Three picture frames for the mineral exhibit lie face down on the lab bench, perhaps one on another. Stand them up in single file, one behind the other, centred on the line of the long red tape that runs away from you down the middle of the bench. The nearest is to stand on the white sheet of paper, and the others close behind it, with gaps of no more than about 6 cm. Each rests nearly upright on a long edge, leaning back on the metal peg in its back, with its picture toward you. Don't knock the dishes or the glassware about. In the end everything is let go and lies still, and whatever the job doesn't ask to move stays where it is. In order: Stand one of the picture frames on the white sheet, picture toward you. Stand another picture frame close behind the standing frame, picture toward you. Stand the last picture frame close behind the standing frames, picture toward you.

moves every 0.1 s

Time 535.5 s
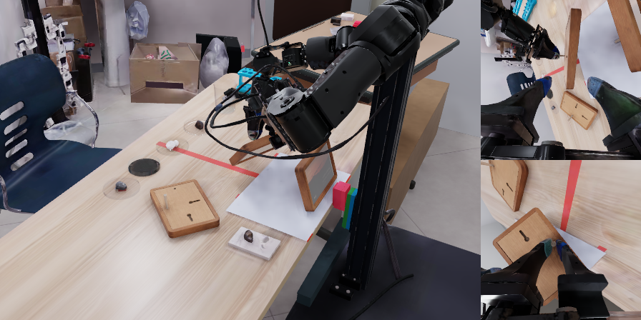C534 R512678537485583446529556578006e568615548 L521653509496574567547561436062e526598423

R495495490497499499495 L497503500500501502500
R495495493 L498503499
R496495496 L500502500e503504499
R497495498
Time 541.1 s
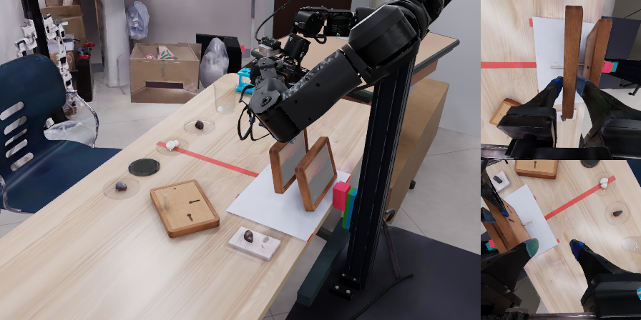C534 R525653554458584465446508584055e601609570 L534667517530594517586481453022e520613454

R509495503506493504500 L503511499498500497490e498498504
R506494502504495504500 L502509499498500498490
R505496500503496503500 L502506500
R506497500503496502500 L502503500
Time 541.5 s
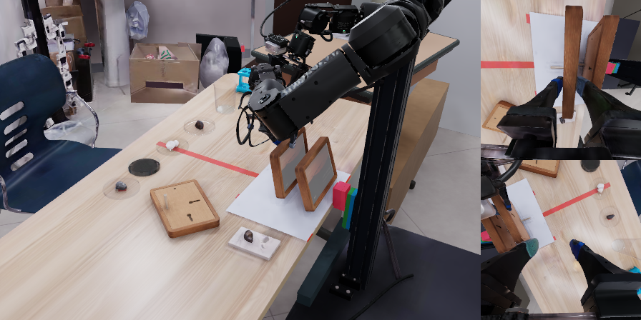C534 R527651555456584468440499580055e605606572 L534669516531594515586479454022e520613455

R506496500503496503500e507488506 L503502499
R507496500503496503500e508486507 L503502499
R506499501503497501500 L503502499
L502501500
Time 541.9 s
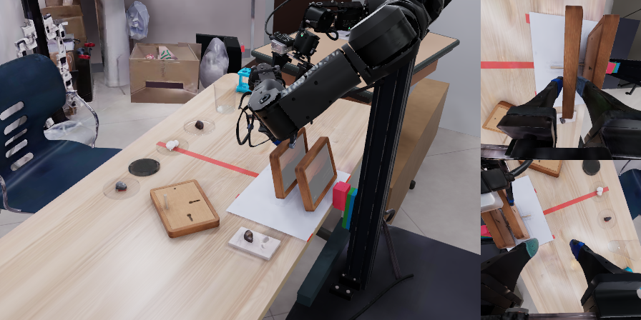C534 R529650555455584469437495577055e607603574 L534670516531594515586479454022e520613455

hold
hold
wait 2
L499502501
L498505503499500499490
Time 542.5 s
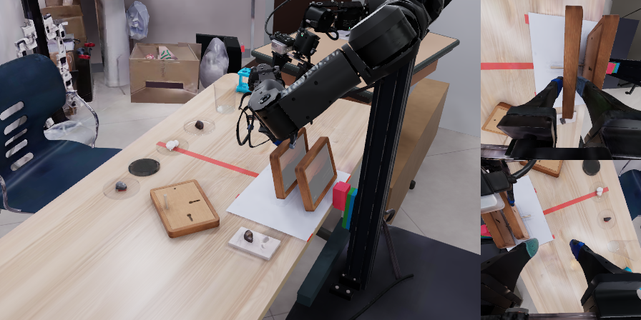C534 R529650555455584469437495577055e607603574 L534670517532593515586478453022e520613456

L498504502
L499504501
L499505500
L499506500
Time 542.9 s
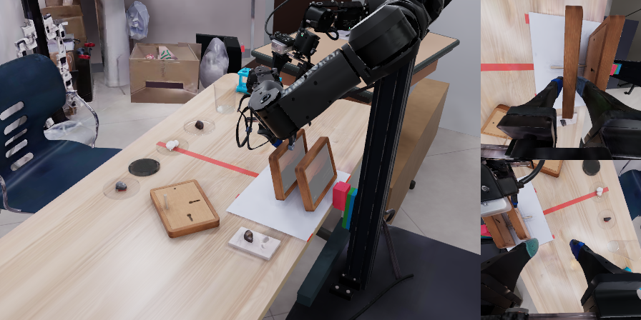C534 R529650555455584469437495577055e607603574 L533672517533593514586477454022e520613457

L499507499
L500507500
L499508499
L498509497
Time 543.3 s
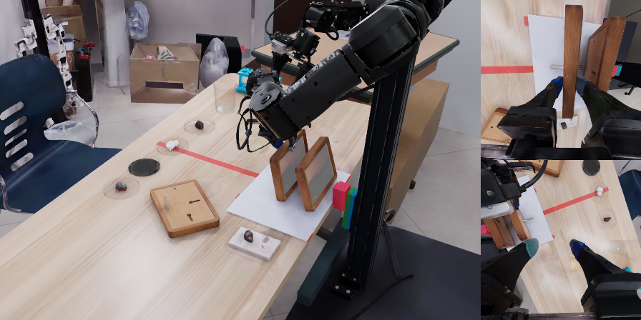C534 R529650555455584469437495577055e607603574 L534673518535593516585476453022e521614457

L500500500500500500490
L500500500
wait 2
L499501499500500501514
L499501499500500501507
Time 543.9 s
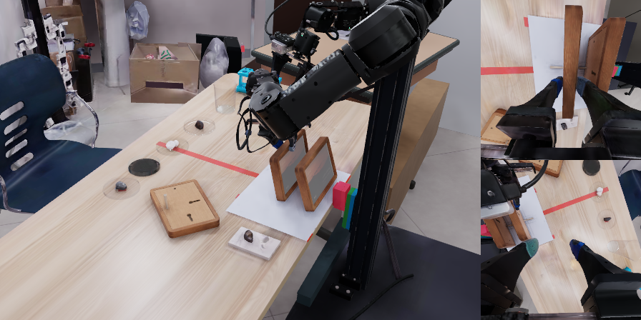C534 R529650555455584469437495577055e607603574 L534673518535592516585476453027e521614457

hold
hold
hold
hold
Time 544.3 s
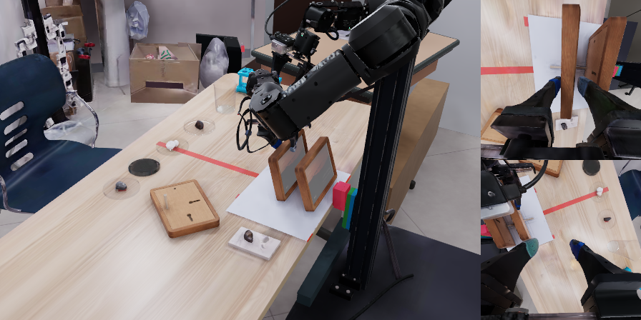C534 R529650555455584469437495577055e607603574 L534673518534593516585477453029e521614457

hold
L497500501500500500508
L494501503500500500508
L491501504500500500511
L491500506500500500507
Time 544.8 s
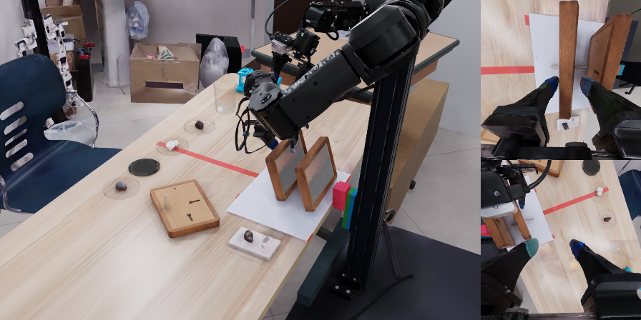C534 R529650555455584469437495577055e607603574 L533674519535593515585476452040e521614458

L493492505500499500505
L495485504
L493472504
L491463505
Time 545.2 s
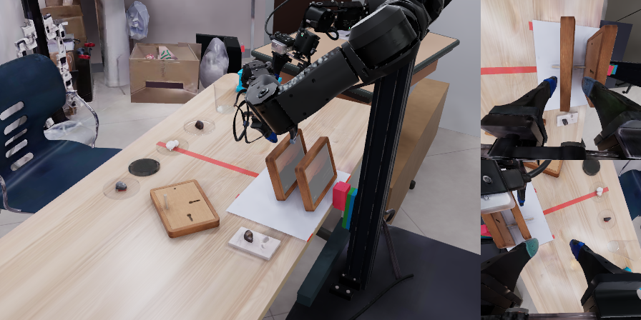C534 R529650555455584469437495577055e607603574 L532667520536592515584475452043e519612459

L484469500502496502513
L482480495503492503513
L474492486503487504507
L469497483505483504500
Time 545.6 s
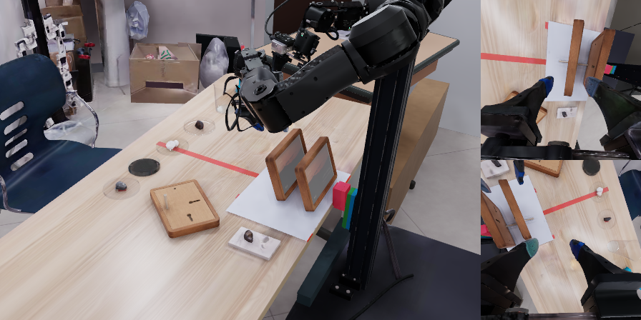C534 R529650555455584469437495577055e607603574 L523660518530593524591480463056e517608453

L479500487503488503500
L481502488503489502500
L476502488505486502500
L476503486502488503500
